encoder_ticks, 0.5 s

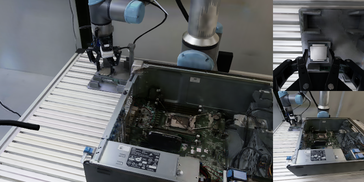R joints -7 -89 139 -141 -89 -98, 376 86 26, 1 0 -100, -100 0 -1, 55. Camera 39 921 639, 18 -75 -63, -97 -24 0
1964,1041,3630,445,1032,938,55

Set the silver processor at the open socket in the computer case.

1964,1054,3635,428,1032,939,55
